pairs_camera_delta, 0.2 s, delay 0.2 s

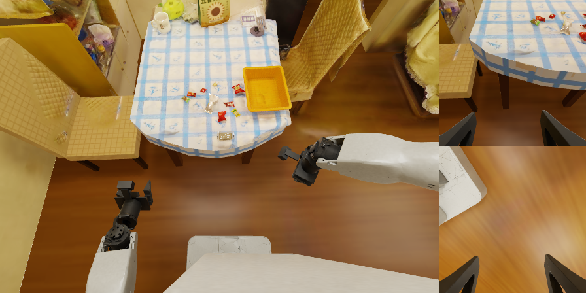R 294 96 793, -1 39 92, 49 -80 34, 60. L -285 134 782, 0 -63 78, 100 0 0, 61. Base. Head 0 66. Camera 959, 0 -40 -92

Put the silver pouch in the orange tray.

R: position x=+0 y=+0 z=+0 rotation rx=+0.1 ry=+0.0 rz=+0.0 grip=+1 | L: position x=+0 y=+0 z=+0 rotation rx=+0.0 ry=+0.0 rz=+0.0 grip=+1 | base forward=+17 left=+10 turn_left=+0.0
